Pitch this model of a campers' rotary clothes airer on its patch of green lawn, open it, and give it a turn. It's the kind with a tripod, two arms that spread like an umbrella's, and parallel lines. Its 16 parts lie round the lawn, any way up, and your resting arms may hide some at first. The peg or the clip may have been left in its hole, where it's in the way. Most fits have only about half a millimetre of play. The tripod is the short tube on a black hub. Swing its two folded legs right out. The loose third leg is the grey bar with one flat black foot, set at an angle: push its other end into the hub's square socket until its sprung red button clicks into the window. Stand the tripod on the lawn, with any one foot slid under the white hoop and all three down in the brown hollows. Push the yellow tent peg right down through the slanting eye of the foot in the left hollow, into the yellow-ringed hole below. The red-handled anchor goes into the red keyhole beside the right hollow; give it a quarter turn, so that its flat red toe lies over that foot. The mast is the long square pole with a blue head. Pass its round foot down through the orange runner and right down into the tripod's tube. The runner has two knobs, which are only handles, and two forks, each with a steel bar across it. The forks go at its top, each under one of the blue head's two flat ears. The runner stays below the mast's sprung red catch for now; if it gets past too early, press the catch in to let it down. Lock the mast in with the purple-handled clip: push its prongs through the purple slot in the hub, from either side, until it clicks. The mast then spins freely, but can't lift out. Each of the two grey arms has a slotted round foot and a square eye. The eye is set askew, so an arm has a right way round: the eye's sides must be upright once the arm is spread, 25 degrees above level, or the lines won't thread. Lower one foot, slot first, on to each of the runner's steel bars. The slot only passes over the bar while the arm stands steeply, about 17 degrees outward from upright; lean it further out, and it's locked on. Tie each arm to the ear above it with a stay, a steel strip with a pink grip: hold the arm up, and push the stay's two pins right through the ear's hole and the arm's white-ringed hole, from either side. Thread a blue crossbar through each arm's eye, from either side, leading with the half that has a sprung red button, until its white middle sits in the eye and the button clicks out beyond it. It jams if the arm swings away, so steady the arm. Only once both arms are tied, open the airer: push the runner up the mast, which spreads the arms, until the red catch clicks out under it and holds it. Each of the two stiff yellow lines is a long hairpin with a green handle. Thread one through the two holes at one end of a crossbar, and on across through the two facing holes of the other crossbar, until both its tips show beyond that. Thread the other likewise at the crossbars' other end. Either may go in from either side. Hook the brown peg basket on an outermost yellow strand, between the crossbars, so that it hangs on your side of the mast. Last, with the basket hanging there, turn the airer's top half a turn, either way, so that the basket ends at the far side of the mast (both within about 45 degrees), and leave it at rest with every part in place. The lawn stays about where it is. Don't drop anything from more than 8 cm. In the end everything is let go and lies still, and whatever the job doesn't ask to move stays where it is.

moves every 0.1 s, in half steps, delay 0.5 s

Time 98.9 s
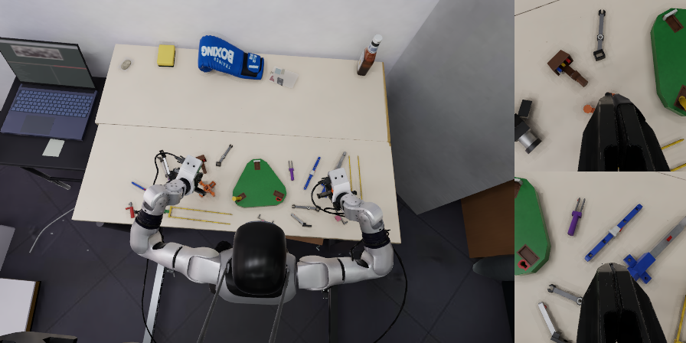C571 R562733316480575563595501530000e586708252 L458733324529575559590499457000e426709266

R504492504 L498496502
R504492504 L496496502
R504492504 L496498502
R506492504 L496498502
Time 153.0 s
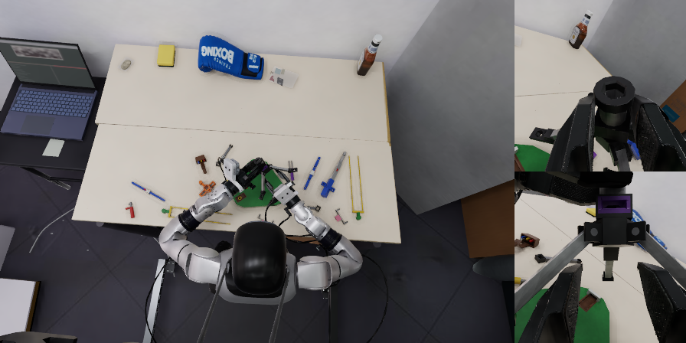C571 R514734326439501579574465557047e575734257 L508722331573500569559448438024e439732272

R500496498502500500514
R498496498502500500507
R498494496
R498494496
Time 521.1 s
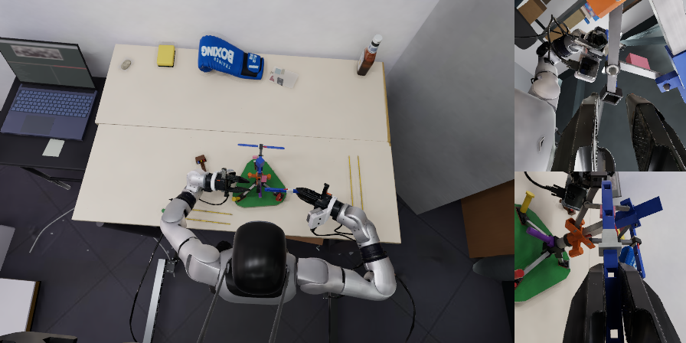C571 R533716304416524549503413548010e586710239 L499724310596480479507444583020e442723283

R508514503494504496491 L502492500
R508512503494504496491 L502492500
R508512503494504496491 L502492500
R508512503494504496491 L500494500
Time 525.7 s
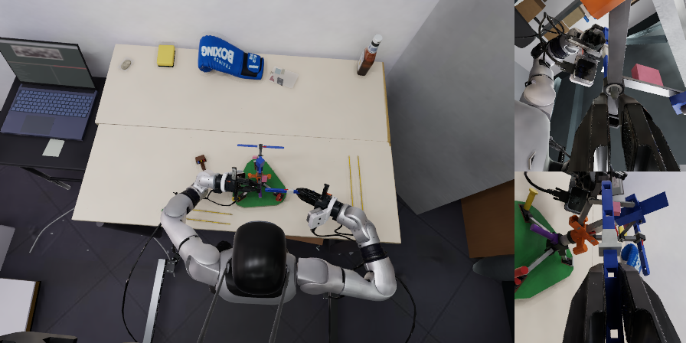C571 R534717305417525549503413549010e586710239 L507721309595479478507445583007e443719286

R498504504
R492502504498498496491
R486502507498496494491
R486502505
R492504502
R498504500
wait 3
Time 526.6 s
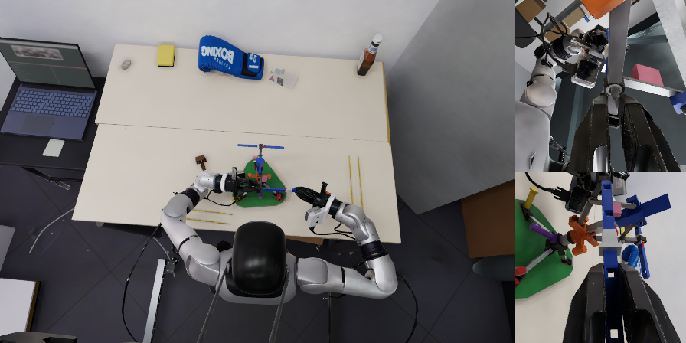C571 R532717306417528548499413549010e587708241 L507721309595479478507445583007e443719286

R494500498
R490500499
R488500499
R488500501
R486502501
R482502501
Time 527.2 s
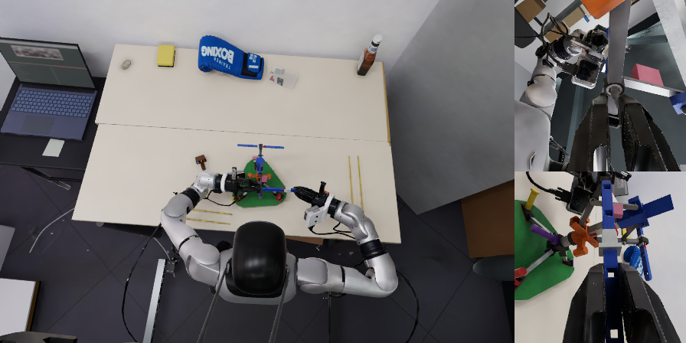C571 R532718306417528548500413550010e587708241 L507721309595479478507445583007e443719286

R472504502
R464504502
R460504502500502500491
R460506502
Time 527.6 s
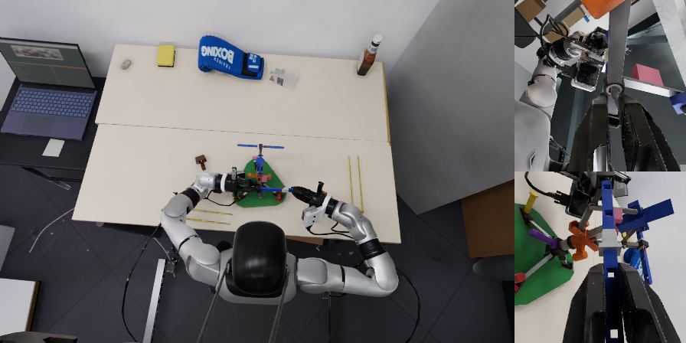C571 R529717306417528548500413550010e587707242 L507721309595479478507445583007e443719286

R460506502
R460508502498504502491
R462508502
R466508502
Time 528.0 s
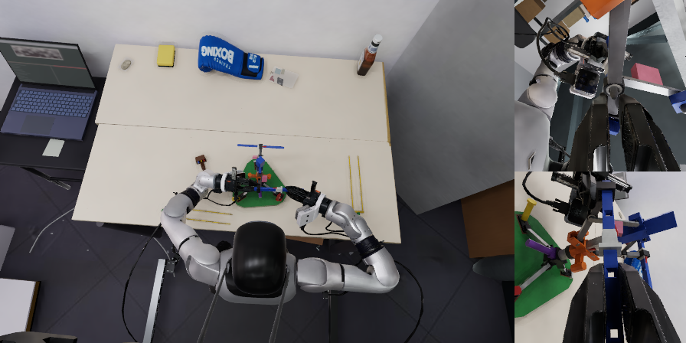C571 R523717306416528547499413550010e587705245 L507721309595479479506445583007e443719286

R476508501
R480508503
R484506503
R484504503502504498491
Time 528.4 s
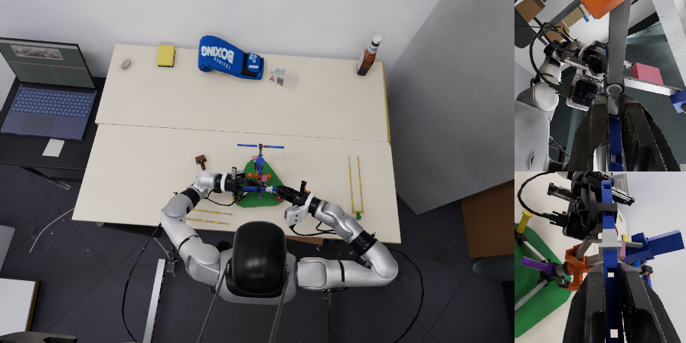C571 R516717306416527547501414551010e586706250 L506721309595479479506444583007e443719286

R486504501
R484504501
R484502503
R488502501
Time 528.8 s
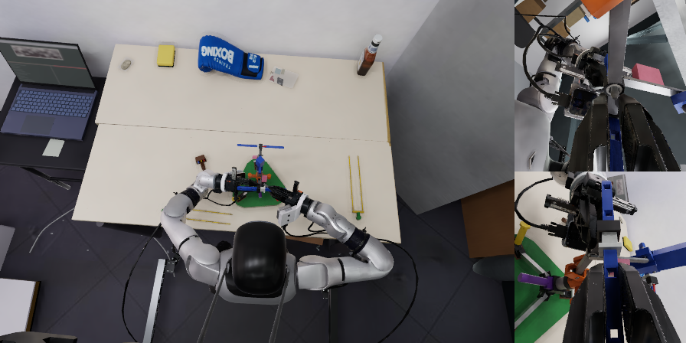C571 R511718306416527548502414552010e586709254 L507721309595479478506444583007e443719286

R492502498 L506500496
R494502496 L508500496
R496502496 L508500496
R496502496 L506500496
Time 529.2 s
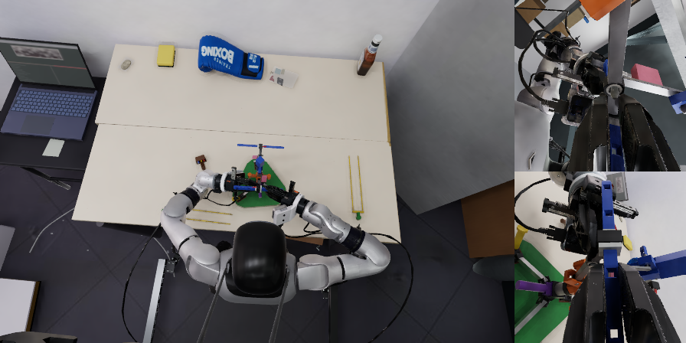C571 R509718307418528550502414551010e585711257 L506721309596480480506444583008e443719286

R496502496 L506498496
R496502496 L508498496
R496502496 L508500496
R496502496 L508500496
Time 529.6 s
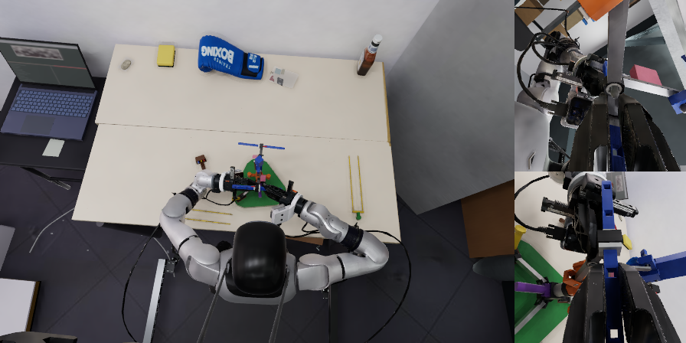C571 R509718307418528550502414551010e585711258 L505721309596480480505444583007e442719286

R496502496 L508498496
R496502496 L508500496
R496502498 L508500496
R496502496 L508498496
R496502496 L506498496
R498500498500498500514 L504500498498502498516
R500500500500498500513 L502500500498502498516
R508496496500498500510 L490502503500502498511
R516494493 L479502509
R519492491 L477502511
R516488493 L479498509
R514486493 L481498509
R514488495 L480498507
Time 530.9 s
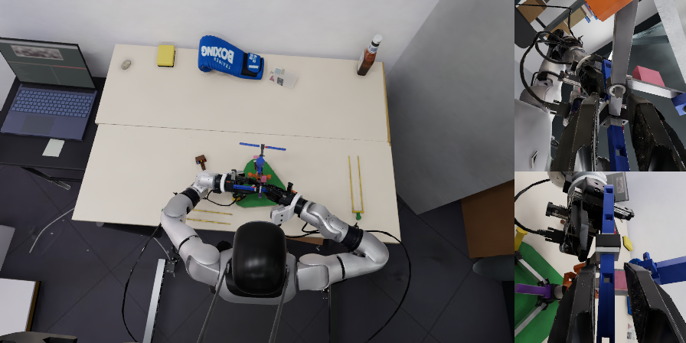C571 R508718306417528549501414551021e585710257 L506722308595480477508445583021e443719286

R514488495 L481500509
R510488497e501464484 L485500509
R506490500e499472490 L491498509
R502494500 L494498506
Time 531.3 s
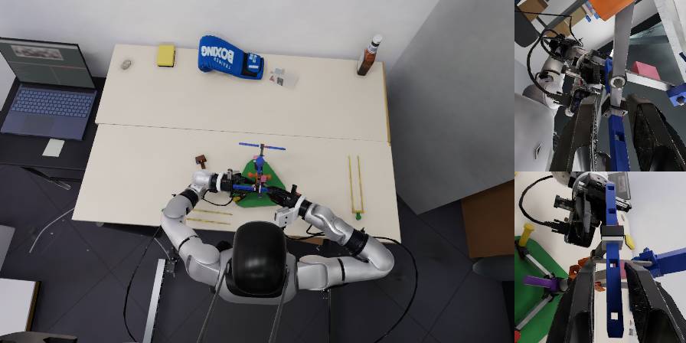C571 R512718304417529549501415552022e586707253 L502723309595479477508445583021e442720285

L496498504
L496498504
L498498504
L498498504
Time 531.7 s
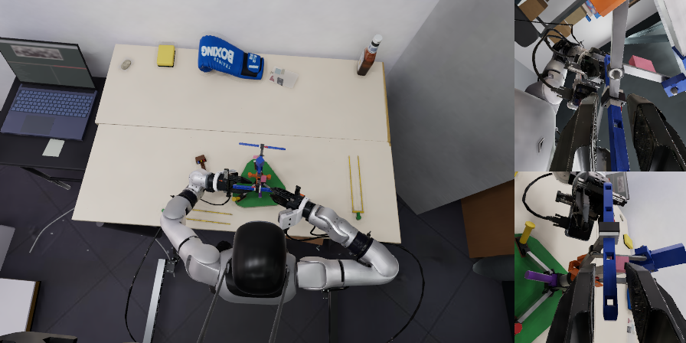C571 R514716303418528549501414551022e587703250 L500723310595479478507444583021e442721285

L498498504
L498498504
L498498504
L498498504
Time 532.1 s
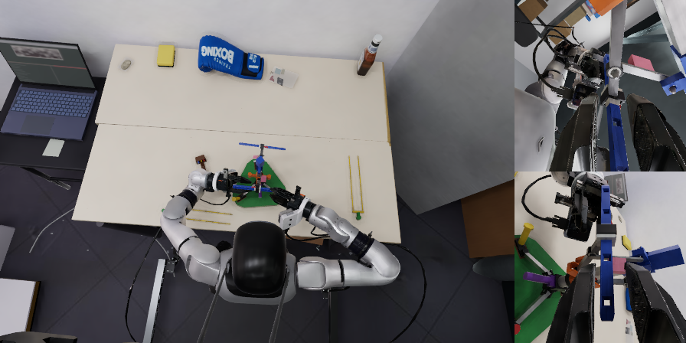C571 R514716304417527549502414551022e586701249 L500723310595479478507444583021e442721285

L498500504
L498500504
L498500504
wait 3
R516492493 L477496521491492491515
R529486488 L452494541485484483515
R523472487504496502500 L453490543485484483509
R530438494514496503500 L453486547483480481500
R546438495510496499500 L453484553479478477500
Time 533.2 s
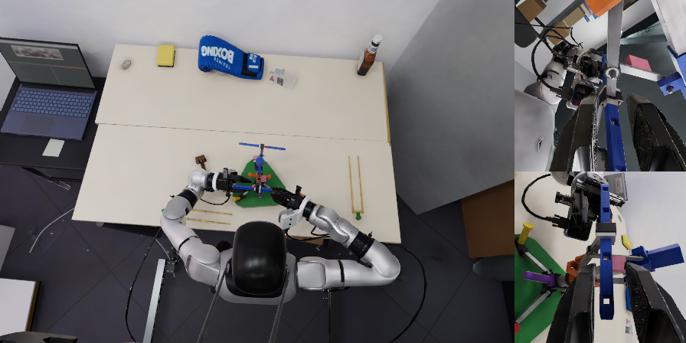C571 R514716304417527549502414551022e586701248 L500723310595479478506444583021e442721285

R568452498 L452484559474474474500
R574462499 L452482561476474471500
R580484499 L454482559476476473500e514518497
R582498499 L454484559474474472500
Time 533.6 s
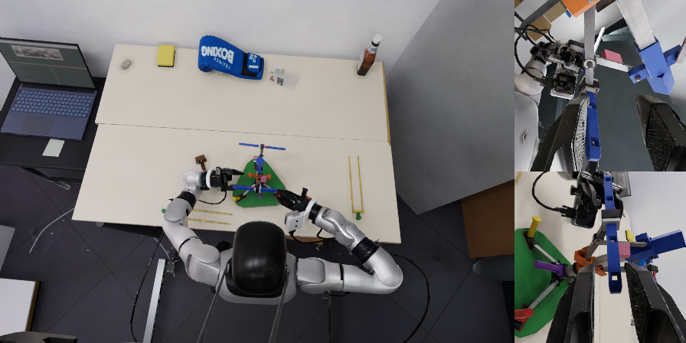C571 R519714302418528549501414552022e586702243 L493722317594468489494452588035e443724283

R554504499 L470490538483484483500
R522500499 L474490536483484485500
R502498496 L471488544481480479500
R500498496 L465488550474476474500
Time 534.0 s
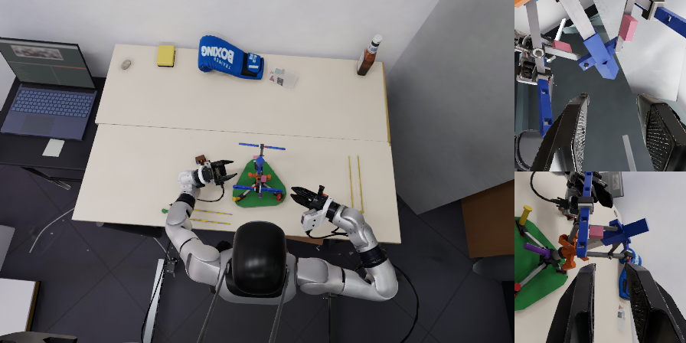C571 R532708302418528549501414550022e586709238 L485720327587452511472470591035e445728282

R498498498 L463488552472474474500
R498496498 L469492548472478474500
L473494546472480474500
L475500542470480472500
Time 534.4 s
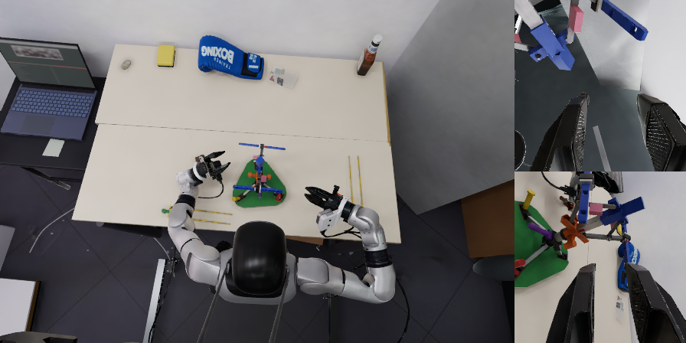C571 R539709302418528550501413550022e586712237 L479718335579445527458485590035e445729281

L478504537468482474500
L482508535468484474500
L486510531466486474500
L490516527466486474500
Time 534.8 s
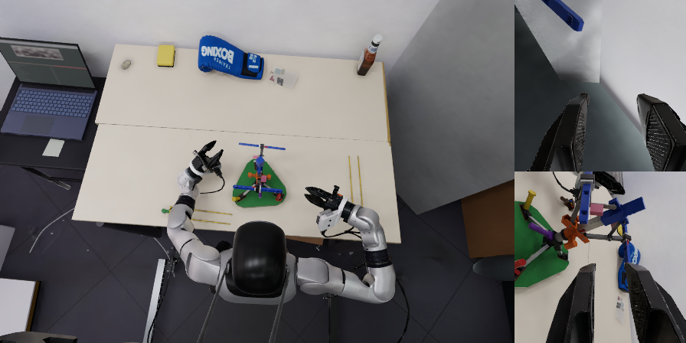C571 R539709302418528549500413550022e586712237 L472716345563439549443508582035e444730280

L491518525466488474500
L495522520466490474500
L495524518464490474500
L499526514464492474500
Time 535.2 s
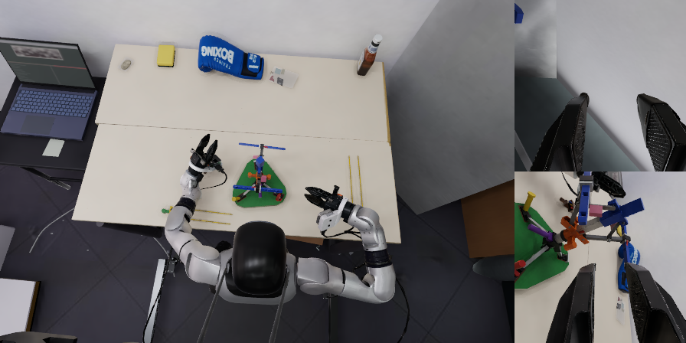C571 R539708302417527549501414550022e586712237 L467718352545442568437534570035e443730279

L503526512464494474500
L505528510464494474500
L504530508464494474500
L506532504464496474500
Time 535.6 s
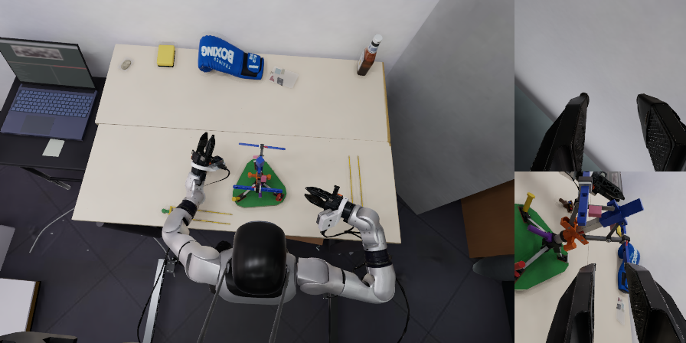C571 R539708302417527549502414550022e586712237 L465722356529453583438557554035e441730277

L508532502464496474500
L508528500466498476500
L508522500471498480500
L506518498477500483500
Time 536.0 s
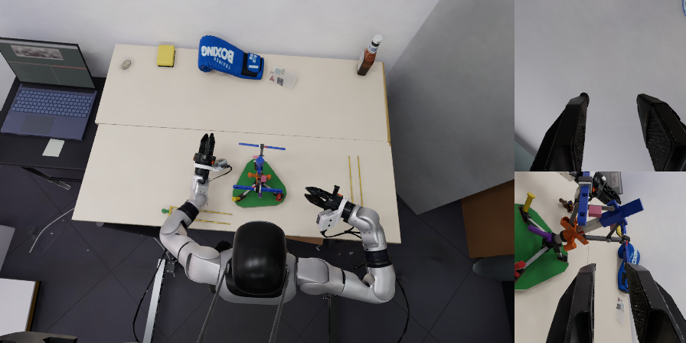C571 R539708302417527549501414550022e586712237 L464728358517470594447577535035e440730276

L506508498487500489500
L506504498491500491500
L506506498489500491500
L508508498487500489500
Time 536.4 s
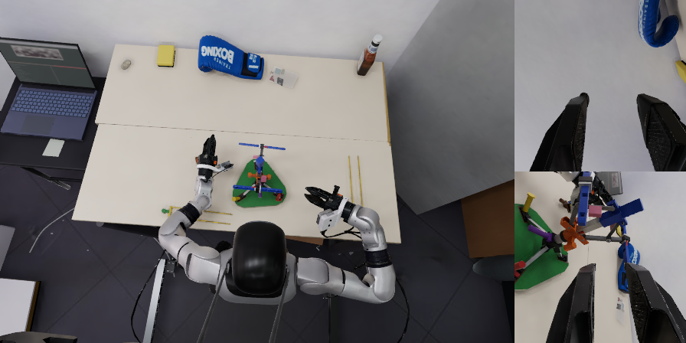C571 R539708302417527549501414550022e586712237 L464734358511489599459590514035e439729275

L508510498485500489500
L506506498489500491500
L506498498496502494500
L504492500
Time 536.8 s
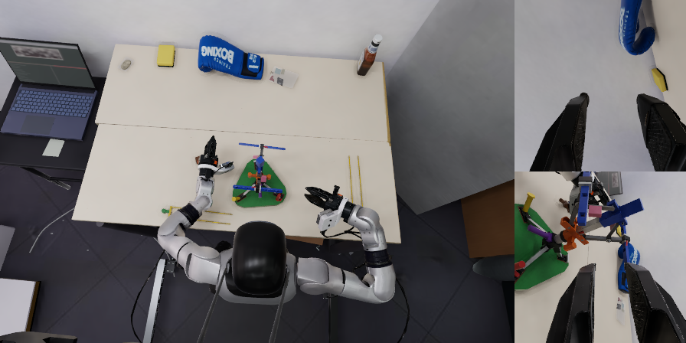C571 R539708302417527549501414550022e586712237 L464737358509498600465593505035e438729275

L504492500
L504492500
L504492500
L502492500
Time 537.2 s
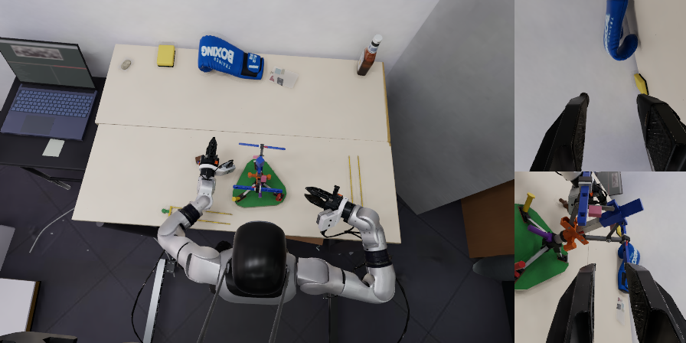C571 R539708302417527549502414550022e586712237 L465740358508506599471596497035e438729275

L502492500
L502492500
L502492500
L502492500
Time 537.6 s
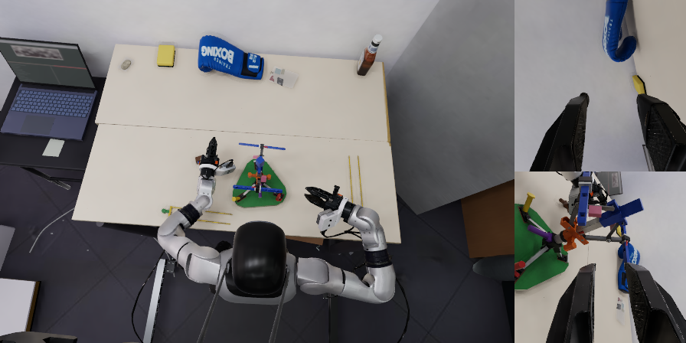C571 R539708302417527549502414550022e586712237 L465740358509506599471596497035e438729275

L502492500
L502492500
L502494498
L502496498
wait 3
L502514498485498491500
L504528498473498482500
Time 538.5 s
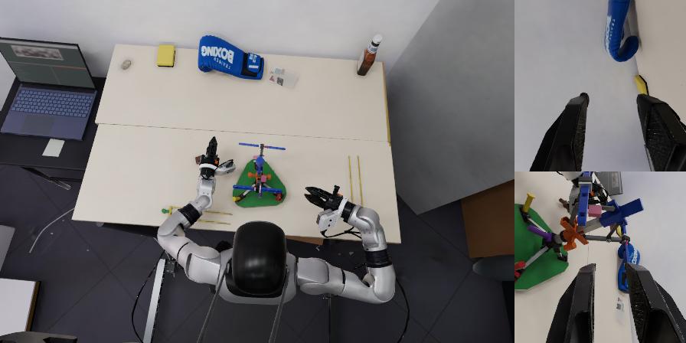C571 R539708302417527549502414550022e586712237 L465739358509505599471596498035e438729275

L508540496464498474500
L510540495462500472500
L514540493462500470500
L516538493462502470500
L515536491462502470500
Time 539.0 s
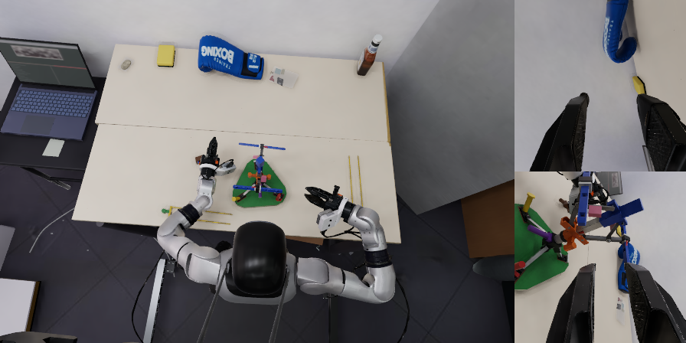C571 R539708302417527549502414550022e586712237 L466741358509511599475596491035e438729275

L517534491462502470500
L515534491462502470500
L513534491462502468500
L515534489462504468500
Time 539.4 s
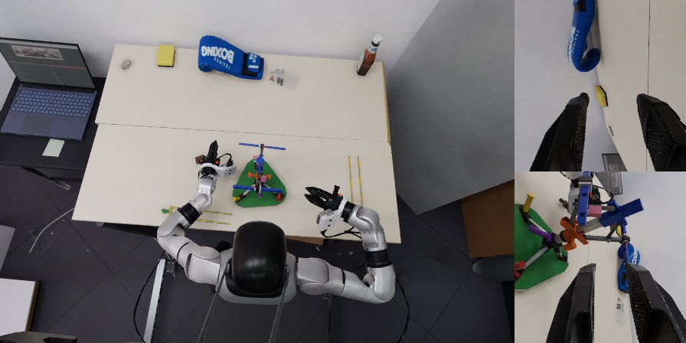C571 R539708302417527549502414550022e586712237 L466748356511532594490595469035e438728275

L517530489462506468500
L519526487464508468500
L521524485464508466500
L523522483464508466500
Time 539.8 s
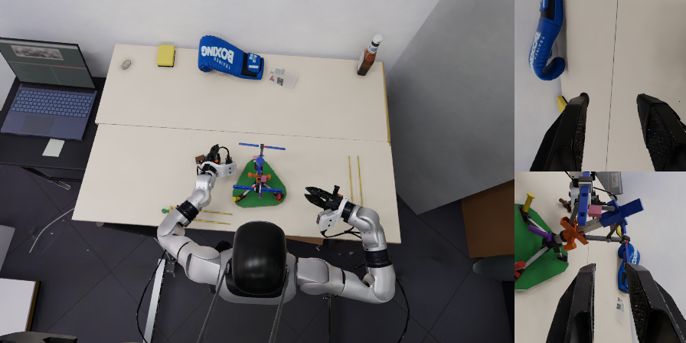C571 R539708302417527549502414550022e586712237 L469754354518550585505585448035e438728276

L525518482464510466500
L525512480466512466500
L525506478468514464500
L529498476470516464500
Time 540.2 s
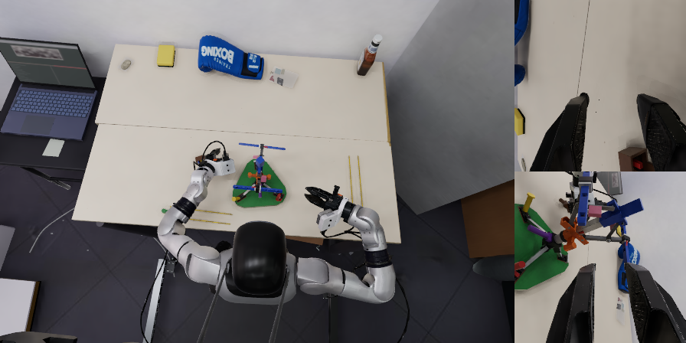C571 R539708302417527549502414550022e586712237 L471759352530563571517570431035e439727277

L530492474472516464500
L532484472474518462500
L532478468476520461500
L534466468478522461500
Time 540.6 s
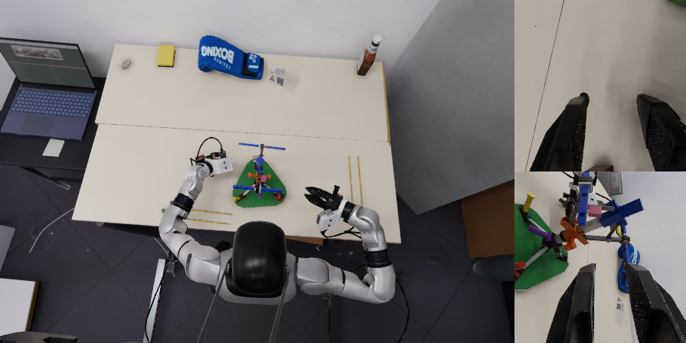C571 R539708302417527549502414550022e586712237 L474762348546570555523550416035e440726279

L534460466480524461500
L536452464483526459500
L536450464485526459500
L538446464485526459500
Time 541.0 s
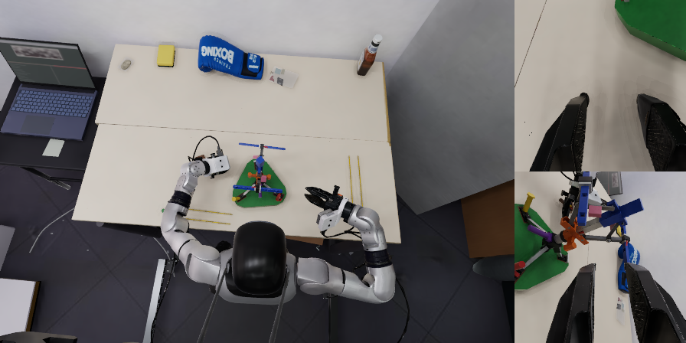C571 R539708302417527549502414550022e586712237 L478761343565566537523530407035e441726281

L538444464485526459500
L538448464488524461500
L538450466488522465500
L527464478493514476500
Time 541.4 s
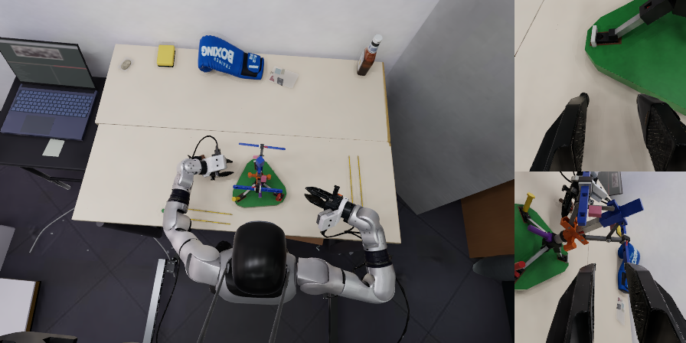C571 R539708302417527549502414550022e586712237 L483755337582554519514514402035e443726282

L527472482493512480500
L531472482495512480500
L531472482495512480500e502494506
L521478489497510486500e498490506
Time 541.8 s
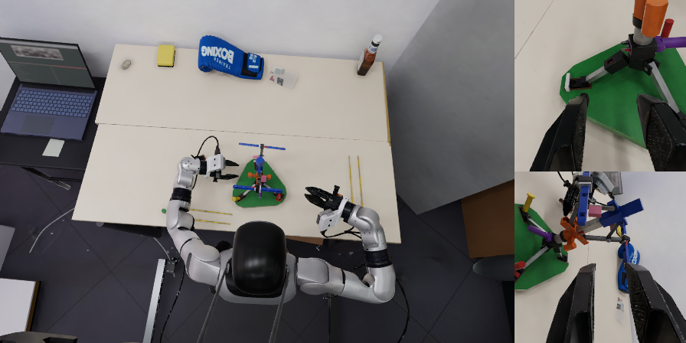C571 R539708302417527549502414550022e586712237 L489747331593536503502504400035e444726283

L521484489497508490500
L521488491497506490500
L521488489497506490500
L519488489495506490500
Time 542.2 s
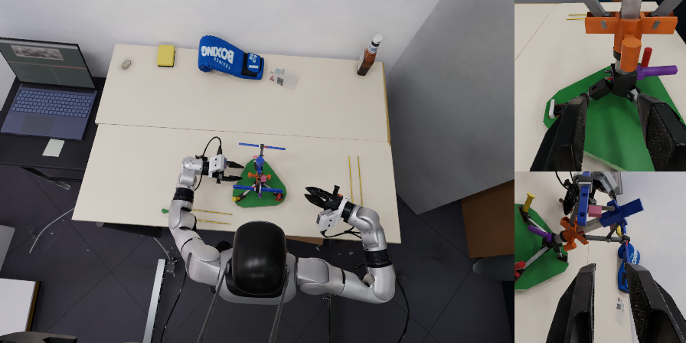C571 R539708302417527549502414550022e586712237 L493743328596526497496500400035e445727284

L519488489495506490500
L519488489495506490500
L515490491498506492500
L512494493498504494500e498492504
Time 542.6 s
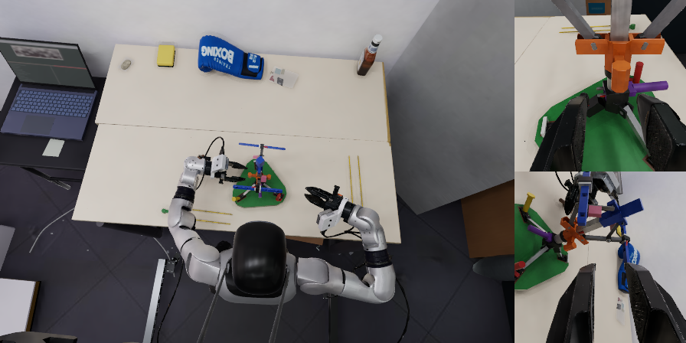C571 R539708302417527549502414550022e586712237 L496741326597523493493500400035e445726284

L508496496498502494500e496490504
L506494498
L506494500
L504494502
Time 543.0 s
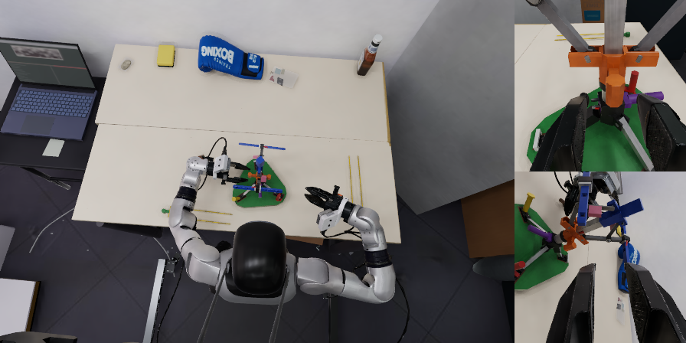C571 R539708302417527549502414550022e586712237 L498740325598519490491499400035e446726284

L502494502
L502492502
L504492502
L504492502
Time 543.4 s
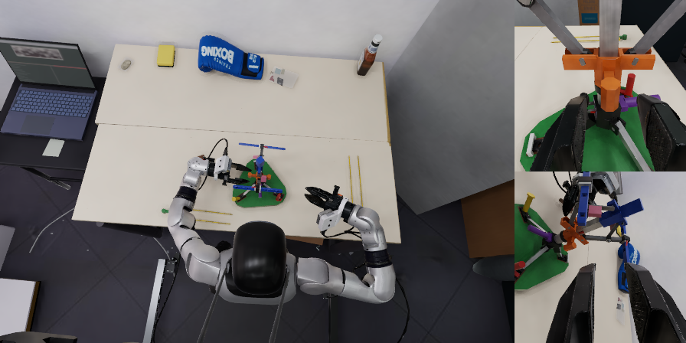C571 R539708302417527549502414550022e586712237 L499740324598518489489498401035e445726284

L504494502
L504494500
L504494500
L504494500
L504494500
L504494500
L516496499
L526498496
L532498496
L528498494502502498500
L524500495
L522500495
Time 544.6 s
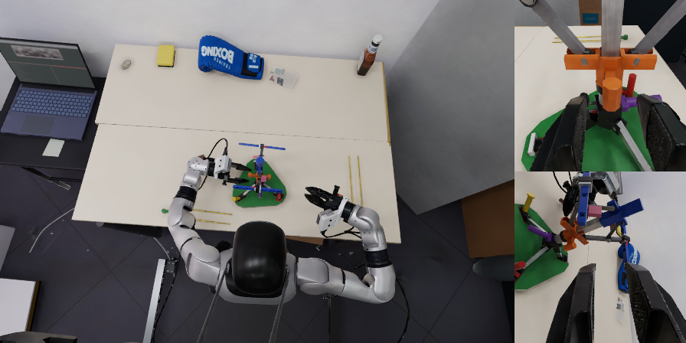C571 R539708302417527549502414550022e586712237 L499741325598518490490498401035e446726284

L522502497
L522502497
L518500497
L512498497498500498465
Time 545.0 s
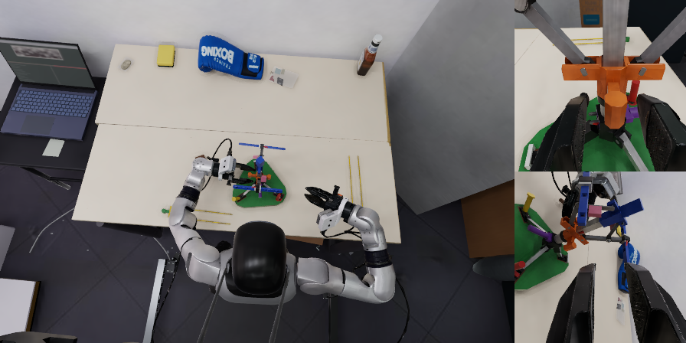C571 R539708302417527549502414550022e586712237 L503740324598518490490500400035e446726285

L510496495498502498465
L508496498498502498478
L506496498500502498478
L506496498500502498478
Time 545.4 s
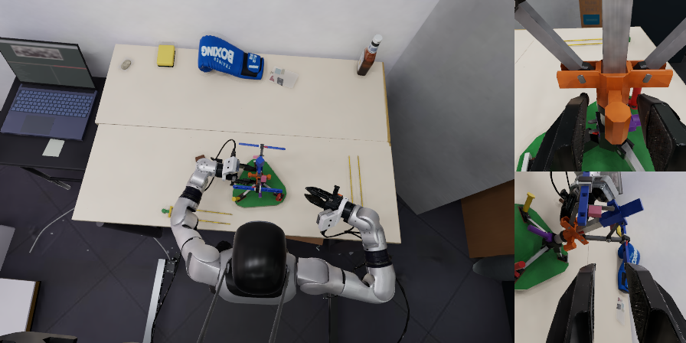C571 R539708302417527549502414550022e586712237 L506741324598518491491499400035e447727285

L506496498
L506496498
L506496498
L506496498
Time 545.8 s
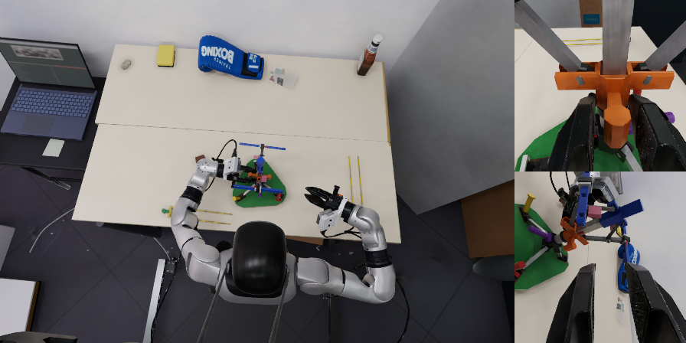C571 R539708302417527549502414550022e586712237 L506741324598518490490499400024e447727285

L506496498
L506496498
L504496498
L504498498
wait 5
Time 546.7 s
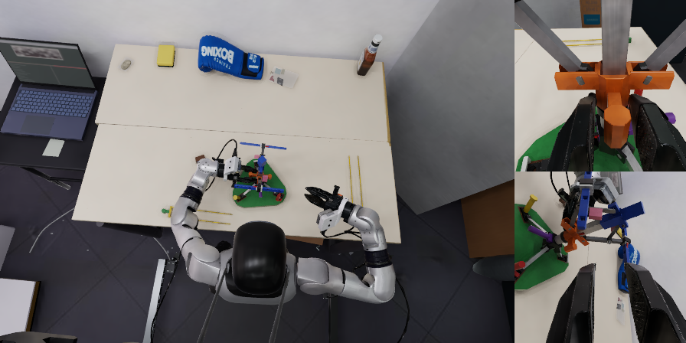C571 R539708302417527549502414550022e586712237 L506741324598518491491499400024e447727285

hold
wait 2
L500490500
L500480500
L500470502
